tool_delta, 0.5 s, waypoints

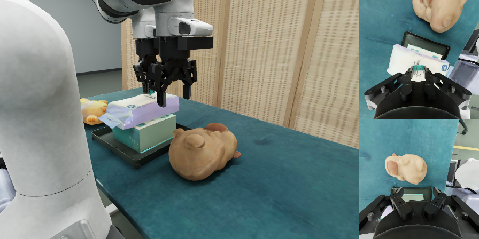R -12 161 524, 0 100 0, -68 0 -73, 85. L -105 170 706, -1 100 -3, -42 -3 -90, 29. Camera 364, 0 38 92, 100 0 0

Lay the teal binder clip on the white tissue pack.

R500500500500500500501 L488500516503500499471
